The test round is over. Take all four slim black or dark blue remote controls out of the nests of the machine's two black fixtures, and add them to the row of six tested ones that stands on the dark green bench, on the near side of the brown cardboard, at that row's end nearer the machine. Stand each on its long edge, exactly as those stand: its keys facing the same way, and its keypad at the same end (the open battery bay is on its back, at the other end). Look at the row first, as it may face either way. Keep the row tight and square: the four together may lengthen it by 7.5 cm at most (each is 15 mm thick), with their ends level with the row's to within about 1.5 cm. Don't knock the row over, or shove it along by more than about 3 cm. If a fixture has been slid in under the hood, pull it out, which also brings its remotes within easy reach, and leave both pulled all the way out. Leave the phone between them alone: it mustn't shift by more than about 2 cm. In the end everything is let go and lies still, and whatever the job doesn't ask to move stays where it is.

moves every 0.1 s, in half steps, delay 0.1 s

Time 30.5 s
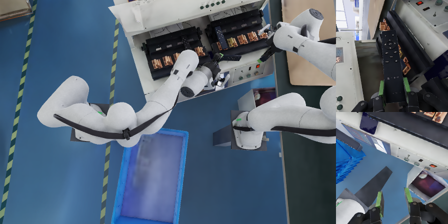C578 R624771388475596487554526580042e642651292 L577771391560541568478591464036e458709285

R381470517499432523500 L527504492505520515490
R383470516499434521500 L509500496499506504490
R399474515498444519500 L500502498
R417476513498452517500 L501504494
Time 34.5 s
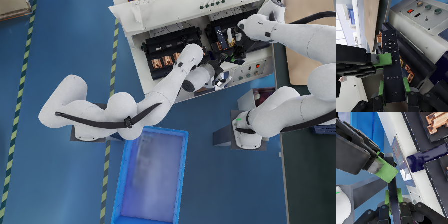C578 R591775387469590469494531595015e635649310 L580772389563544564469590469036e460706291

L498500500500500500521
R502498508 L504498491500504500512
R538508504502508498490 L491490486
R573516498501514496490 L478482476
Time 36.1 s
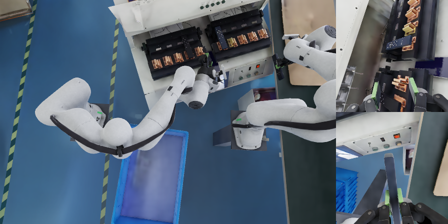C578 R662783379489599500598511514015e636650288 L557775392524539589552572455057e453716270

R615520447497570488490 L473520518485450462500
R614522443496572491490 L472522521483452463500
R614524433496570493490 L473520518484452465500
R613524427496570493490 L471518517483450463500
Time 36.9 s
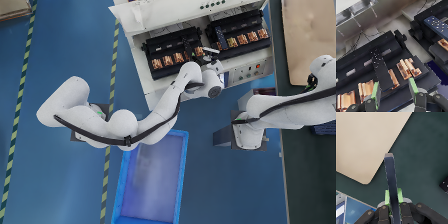C578 R711792348499600500554501416015e638649302 L542784400483560578598517508057e458717280

R602526415498566500490 L476518514485458469500e511498528
R600524416498564500490 L478516511488462472500
R587522429500554500490 L491508506495480485500
R574520438500546500490
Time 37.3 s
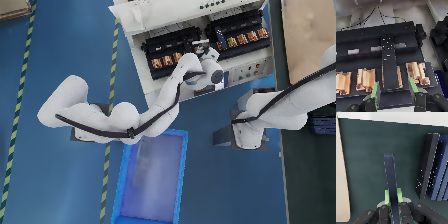C578 R729797332500600500514500401015e644652316 L537787403477570567595501532057e460716285

R539510471500524502490 L505500495
R513504493
R496500511
hold
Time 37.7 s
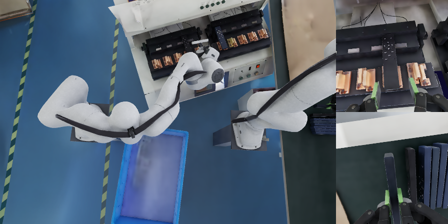C578 R736798326499600500499500400015e649655323 L537787403477571567595500532057e460715286

hold
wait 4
R502514491 L494514508
R503526485 L487526515
R503542485 L484540522
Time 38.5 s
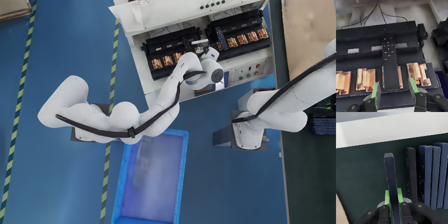C578 R736801324499600500499500400015e651656325 L536789404477571567595501532057e460716286

R503544495 L487544523
R502538502 L491538516
R504528501 L496528511
R503512503 L501512504500500498488
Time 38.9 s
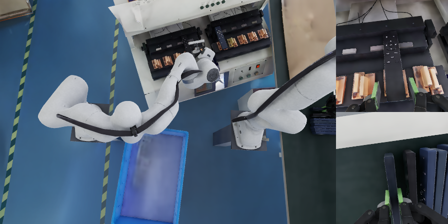C578 R735809323499600500499500400015e655659329 L533796408477571567595500532057e461719287

R502504502 L502504502500500498488
R500500500 L500500500500500500491
hold
hold
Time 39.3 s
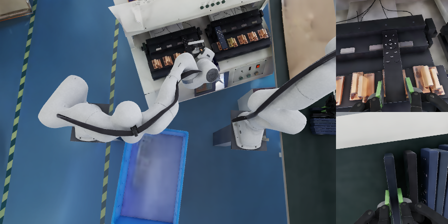C578 R736808323499600500499500400015e656660329 L533797408477571567595500532044e461719287

hold
hold
R498500502500500500514 L500500500500500500471
R498500500500500500506 L502500500500500500471
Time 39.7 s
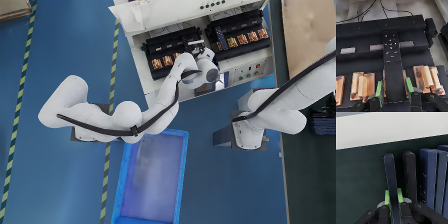C578 R736808323499600500499500400015e656660329 L533797408477571567595500532041e461719287

R498500500500500500506 L500500500500500500475
L500500502500500500480
R500482500 L500500502500500500480
R500466500 L500500502500500500480
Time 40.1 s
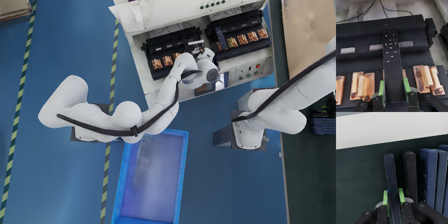C578 R736808323499600500499500400021e654659328 L533797408477571567595500532036e461719287

R498448500 L500482500
R496442499 L500464500
R455454537498472500500 L506424490500504502490
R415470579498442500500 L510398479501508506490
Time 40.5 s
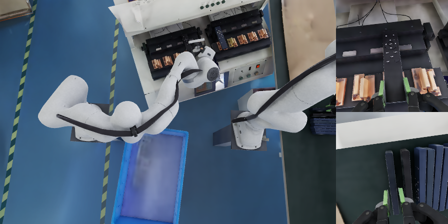C578 R735798324499600500503500400021e649654321 L534792408478570567595500531036e461718286

R391480600500434500500 L523416474509526521490
R402478586502436498500 L534454478516542533490
R409474580502436500500 L542490484521550536490
R403476589500436500500 L539492489519548537490
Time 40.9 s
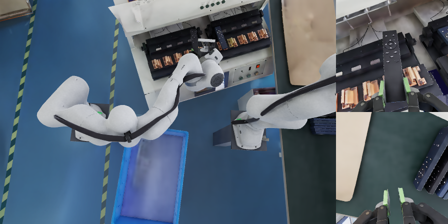C578 R712792345499600500555501416021e638649302 L542778403484559579598519505036e458715281

R403478589498436500500 L541486489516548535490
R403476588500434500500 L542488488516548535490
R399474578503432503500 L540494487516550535490
R394472575503432505500 L538496485517550537490
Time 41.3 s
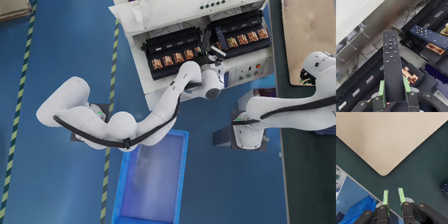C578 R691788364499600500589501454021e634649293 L551776400500547588585546475036e456718276

R389472570502432508500 L540492487518550535490e492510483
R386470567502430510500 L540492487518548535490
R382470557503428514521 L542494486516548535490
R380468552504428516521 L542494484516548535490
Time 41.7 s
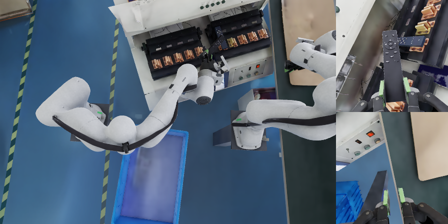C578 R670782377494600499600506499023e635650288 L559774398519539590560568458036e455720274

R377468544502426518518 L542494486514550536490
R373468539502426518508 L540496487515550538490
R371466529501428522500 L542496486515550538490
R372464523501428524500 L544494484514550536490
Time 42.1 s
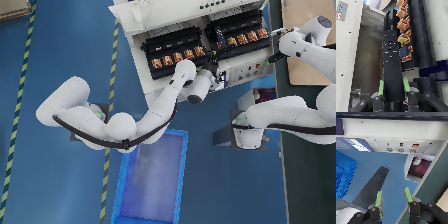C578 R643776385483598494583518553042e639651287 L568773395541536584521586453036e456717277

R371464517499426525500 L543498482514548536490
R371466517499426525500 L544496484512548536490
R372468515497428525500 L540496485511542532490
R375468518497430525500 L534496488508538527490
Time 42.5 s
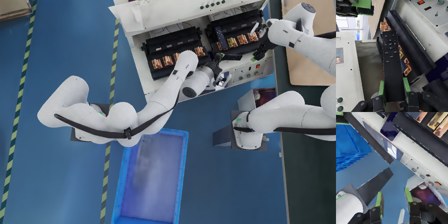C578 R616769388472594482538528588042e643651294 L577772391558540571482591463036e459711285

R393472516499440521500 L519500492503520514490
R409476514500448518500 L508502492498506502490
R457488508500472510500 L501502494
R489496505499494504500 L498502492
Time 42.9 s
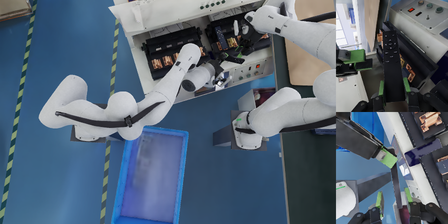C578 R594763390470590468493531595042e638649306 L580772390563544564469590469036e460706291

R507500503
hold
hold
hold
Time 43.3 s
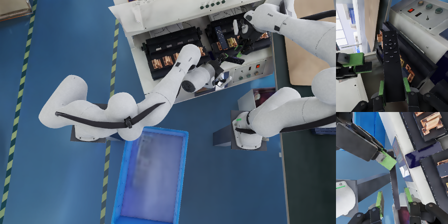C578 R595763391469590468494531595042e637649307 L580772390563544564470590469036e460706291

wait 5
R495514495
R492528492
R487542487500502498500
R485546487
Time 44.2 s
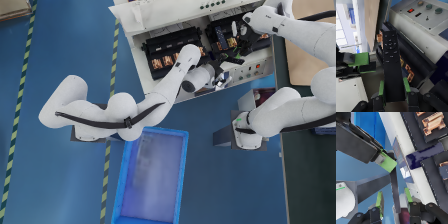C578 R593767389469590468494531595042e637649308 L580772390563544564470590468036e459706291

R485540487
R488536490
R495520495502500500460
R498508498502500500460
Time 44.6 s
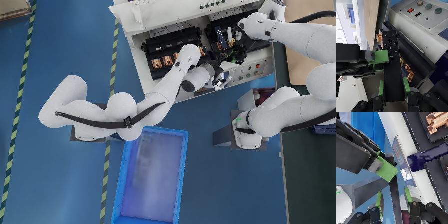C578 R591774387470590469495531595040e634649310 L580772390563544564470590469036e459706291

R500498500500500500461
R502498500500500500472
R502498500500500500482
R502500498500500500485
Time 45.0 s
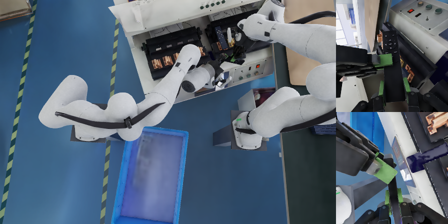C578 R590775387470590469495531595015e634649310 L580772389563544564470590468036e459706291

R502500498500500500485 L500500502500500502521
R502500498500500500485 L500500502500500502521
L500502502500500500521
L502502500500500500512
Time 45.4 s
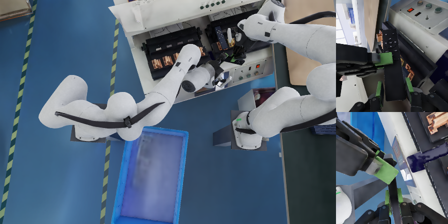C578 R591775387470590469495531595015e634649310 L580772390563544564469590468054e459705290

R534506498500506498490 L491494488
R569516495499512496490 L478484476
R603516491500538490490 L463474461
R609510492502558481490 L453470457
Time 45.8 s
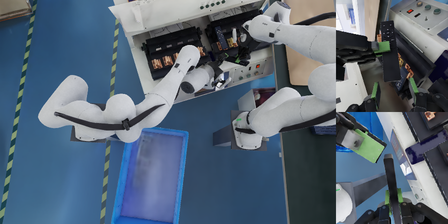C578 R603777386469591472510532594015e637649306 L577769386563544564469590469057e457704287

R613508493503566477490 L471480470484490485500
R613510493501568477490 L490490484471480470500
R616512494501568477490 L504498491460472460500
R616510494501566475490 L505498487455468453500
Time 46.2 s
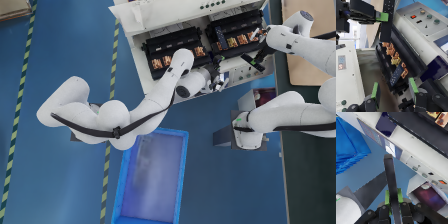C578 R628779385474596488560526576015e641650294 L574766381563544564492586449057e454700281

R614510489499566478490 L504496481452466451500
R614512487499566478490 L502496481452466451500
R615514482499568480490 L502496481452466451500
R614516478498568480490 L502494483452466451500
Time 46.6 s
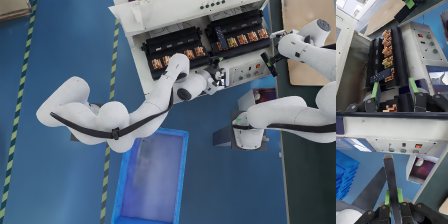C578 R649780383484599496590516541015e638650288 L575765378563544564531561427057e453700279

R614518468496568484490 L502496483453466453500
R613518466496568484490 L502496481453468453500
R614520458497570486490 L504494483458472458500
R612520452497570488490 L503496487463476465500
